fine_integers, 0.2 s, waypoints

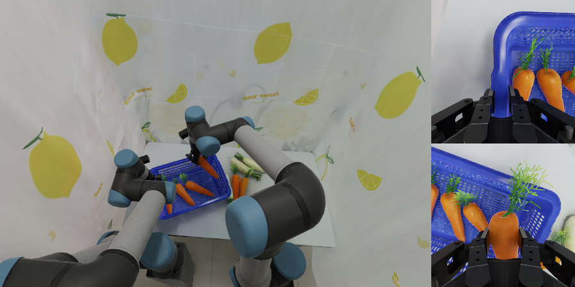R 403 118 171, -10 -6 -99, 68 -73 -3, 35. L 278 331 100, 5 -12 -99, 40 -91 14, 17. Camera -132 32 1089, 57 2 -82, 7 -100 2
40253,11834,17092,29022,11446,-1767,3545,27814,33122,10041,29449,6149,393,1672

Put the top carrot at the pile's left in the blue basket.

40105,12730,17024,28849,11534,-1765,0,27798,33087,10085,29429,6213,416,5
